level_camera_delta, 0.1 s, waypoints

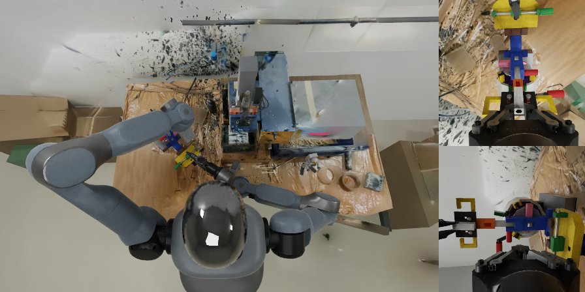R -161 1082 382, -81 13 58, 10 99 -7, 0. L -241 950 468, -36 86 35, -72 -2 -69, 16. Camera 1283, -1 93 36, 100 1 0

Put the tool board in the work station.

R499499500499501500500 L499499499500500500484
